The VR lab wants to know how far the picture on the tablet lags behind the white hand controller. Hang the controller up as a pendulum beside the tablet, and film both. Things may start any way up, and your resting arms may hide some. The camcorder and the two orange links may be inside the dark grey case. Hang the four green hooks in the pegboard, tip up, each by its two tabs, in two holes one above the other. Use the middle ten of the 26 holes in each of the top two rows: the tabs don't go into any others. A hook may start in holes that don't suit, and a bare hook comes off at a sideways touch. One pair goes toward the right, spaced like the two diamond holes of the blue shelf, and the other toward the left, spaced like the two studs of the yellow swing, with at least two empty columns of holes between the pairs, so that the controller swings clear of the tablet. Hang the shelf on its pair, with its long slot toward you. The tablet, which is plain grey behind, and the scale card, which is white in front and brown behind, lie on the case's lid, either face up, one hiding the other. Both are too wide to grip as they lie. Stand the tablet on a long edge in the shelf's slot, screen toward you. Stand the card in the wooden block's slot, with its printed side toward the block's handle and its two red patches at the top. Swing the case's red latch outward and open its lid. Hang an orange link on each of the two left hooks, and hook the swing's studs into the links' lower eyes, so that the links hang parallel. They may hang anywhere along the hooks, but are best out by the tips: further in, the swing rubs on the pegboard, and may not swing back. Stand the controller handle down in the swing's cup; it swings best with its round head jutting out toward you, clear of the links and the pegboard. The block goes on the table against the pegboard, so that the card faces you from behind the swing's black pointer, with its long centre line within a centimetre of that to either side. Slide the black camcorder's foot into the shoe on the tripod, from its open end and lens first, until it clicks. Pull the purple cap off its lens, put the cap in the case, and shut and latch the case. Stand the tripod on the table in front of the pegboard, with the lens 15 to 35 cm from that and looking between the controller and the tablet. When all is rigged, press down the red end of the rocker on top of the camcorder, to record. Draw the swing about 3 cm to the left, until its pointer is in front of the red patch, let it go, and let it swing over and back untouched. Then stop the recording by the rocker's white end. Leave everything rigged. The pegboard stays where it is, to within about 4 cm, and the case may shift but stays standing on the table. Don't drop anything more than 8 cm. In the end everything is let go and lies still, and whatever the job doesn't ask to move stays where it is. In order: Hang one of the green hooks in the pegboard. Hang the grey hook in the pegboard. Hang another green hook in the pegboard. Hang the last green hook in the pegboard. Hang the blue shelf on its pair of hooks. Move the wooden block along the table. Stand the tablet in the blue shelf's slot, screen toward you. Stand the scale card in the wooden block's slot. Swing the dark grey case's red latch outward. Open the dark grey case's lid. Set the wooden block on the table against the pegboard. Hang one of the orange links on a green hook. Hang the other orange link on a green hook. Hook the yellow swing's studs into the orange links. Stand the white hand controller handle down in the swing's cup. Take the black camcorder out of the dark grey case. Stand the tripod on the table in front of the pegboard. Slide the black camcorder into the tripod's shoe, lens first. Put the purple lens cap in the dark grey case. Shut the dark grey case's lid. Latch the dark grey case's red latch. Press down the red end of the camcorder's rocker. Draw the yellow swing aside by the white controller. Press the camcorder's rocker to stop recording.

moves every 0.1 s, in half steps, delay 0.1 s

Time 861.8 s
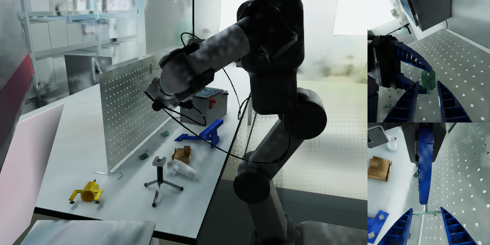C518 R480584594458557430413452512044e576543642 L480582591497529596463588472009e497534466

L500500500500500498485
hold
hold
hold
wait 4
R500500500500500500516
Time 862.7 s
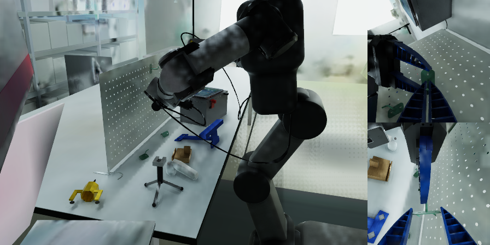C518 R480583594458557430413452512044e576543642 L480582591497529596463589472003e497533466

R500500500500500500516
R500500500500500500513
hold
hold
hold
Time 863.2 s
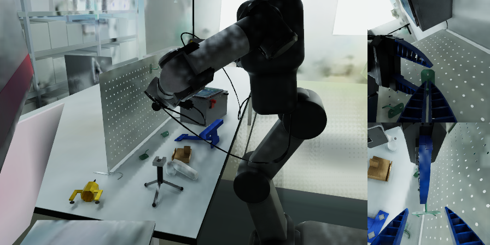C518 R480583594458557430413452512058e576542643 L480581591497529596463589472003e497533466

hold
R512484519
R524468538
R527462549
R527462547
R517466526486512497500 L495498492510494485497
R506470503470522497500e538502502 L493496487521488468497
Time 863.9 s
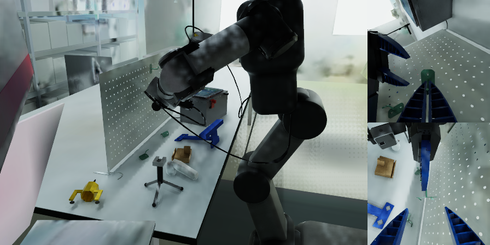C518 R485574604456555429413453517058e582539645 L480581590497526597467591475003e498535465

R505472493455528497500e549520489 L489494475527484449497
R508472495449530493500 L488484467532482440497
R507468493443532492500 L481474456532482436497
R505466493441534492500 L478468448533484430497
R506470495447528493500 L474456440533486430497
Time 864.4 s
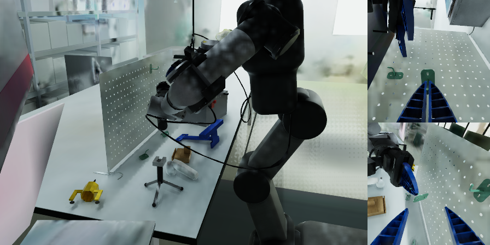C518 R486564602436518426424479561058e595547639 L475573579488498599531595505003e506540457

R506474495451522495500 L475452438533486428497
R504478496459518496500 L473444436530484426497
R504484496468516497500 L473442436529484427497
R502490498482508498500 L472440441527482427497
R502496498494502499500 L470442445524478425497
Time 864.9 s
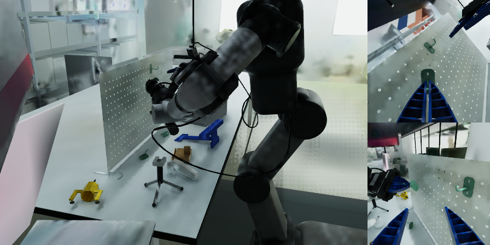C518 R487560601427500432432500573058e602553631 L467558564466488593580549536003e513539445

L475452456518476438497
L479462468513476450497
L484472480512478463497
L487478487511478471497e526520497
L487486495507474471497e491502509
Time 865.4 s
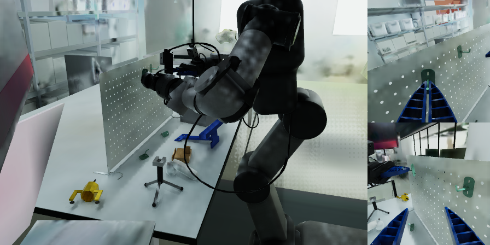C518 R487560601427500432432500573058e602553631 L461551557442496581581512558003e521543441

L486486499507468471497
L487494511506460477497
L488500519506452481497
L495504529507452489497
L495508531506454497497
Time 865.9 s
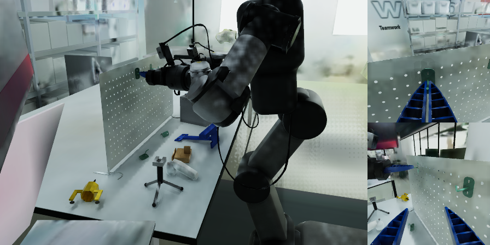C518 R487560601427500432432500573058e602553631 L456551559414503550550498586003e519552457

L495512529500458504497
L497512526497464508497
L500508518498482504497
L503504510
hold
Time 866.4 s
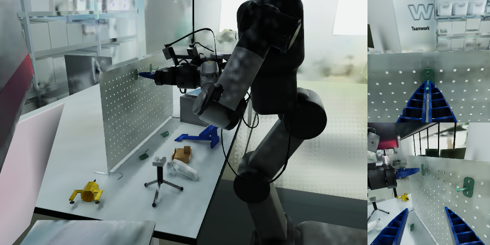C518 R487560601427500432432500573058e602553631 L456553563405500532532500595003e523563477

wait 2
L494502503498498502497
L488504503496498502497
L490502503
L492500503
L496500502
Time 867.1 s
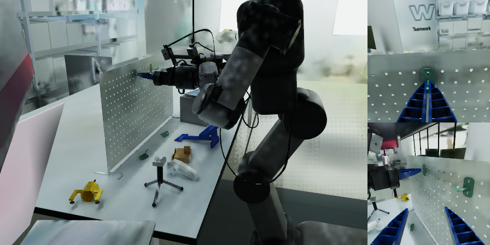C518 R487560601427500432432500573058e602553631 L454553563405500531531502595003e522562477

hold
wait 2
L498502500502500500507
L496502500
L496502500
L496504502
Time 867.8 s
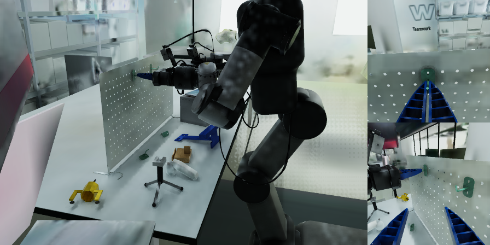C518 R487560601427500432432500573058e602553631 L453554564405500531531501595003e522562478

L496504502
hold
L498502500
L498504500
hold
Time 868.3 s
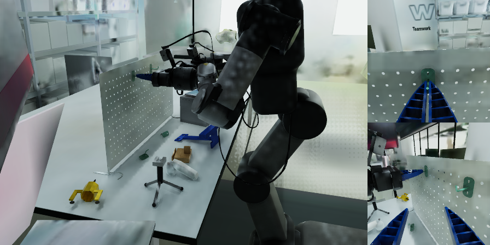C518 R487560601427500432432500573058e602553631 L452555564405500531531501595003e522562478

hold
hold
hold
R498522498520492498500 L500500500502502500516
R496546496540484494500 L500500500502502500516
R492558497555476492500 L519500490500500500509
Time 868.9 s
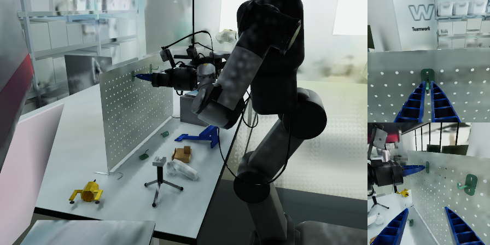C518 R486565600430511429428492569058e598550635 L452555564405500532532501595018e523563477

R491564495563470491500 L541500486
R492566497568464493500 L549502485
R492568497570460493500 L548504483
R490570497570458495500 L529508467506510485500
R489570495570456495500 L509512453513522470500
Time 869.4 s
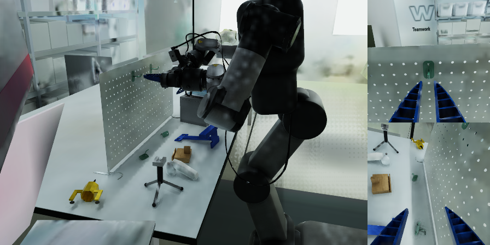C518 R484583600456560433411465528058e582539645 L463556560407503535535497593018e527561468

R489572495568454495500 L496508426513526468500
R489570495566454497500 L497508412509528471500e505416339
R489574493564452497500 L497512396504528477500e518380331
R489574491564450497500 L496514384500526482500
R489572493562448498500 L497520378490522485500
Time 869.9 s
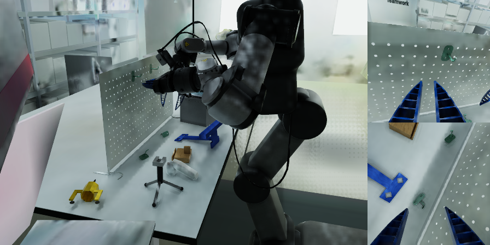C518 R482604600479593469411469468058e560533642 L462559537422521559555477580018e528537436

R489572493560448498500e419488452 L497520376485520488500
R491566495554454498500e431488453 L498520386473518491500
R492558499550456501500 L498524390461518494500
R496546500540464500500 L499516418463518496500
R498538498532472499500 L502518439465514496500
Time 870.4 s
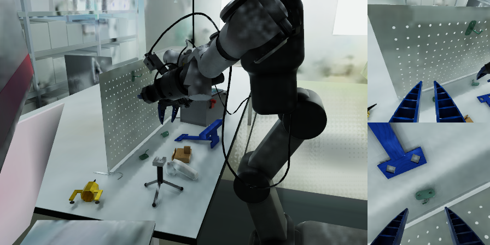C518 R479620599484598510435497424058e543532630 L461563509436543564567491573018e536496419

R498520504518486500500e476488482 L504518441471508493500e539470492
R502506502504496500500e486480499 L502518421475502491500e555478488
R497498512 L498510420481496494500
R499500506 L497510430485492495500
L500508464494494497500
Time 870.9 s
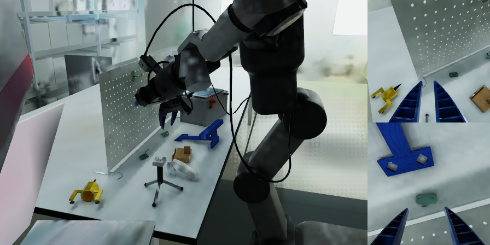C518 R479622599483598513438500422058e540531627 L461566493439557555567500574018e541486419

Re494490501 L501504490
Re494490501
R497498508
R499498506
R499500506
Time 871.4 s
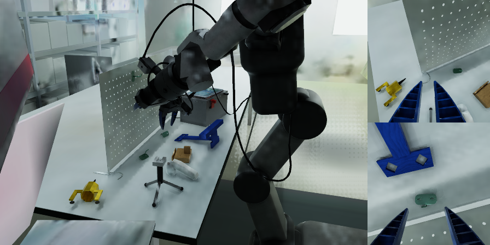C518 R479623599483598514438500422058e540531627 L462566493439557555567500574018e542485419

R501500506
R501500506
R501500506
R500500504
R500500504
R498498504
R498498504
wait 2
R498522504
R495546507
R498548504
R500538504
R498530502
R498526504
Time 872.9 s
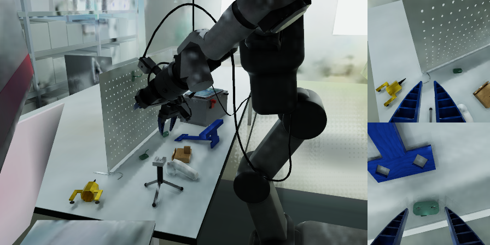C518 R478632600483598514438500422058e540534624 L462566493439557555567500574018e542485419

R498516502
R500506502
R502502500500498500460
R502502500500498500460
R502502500500498500460
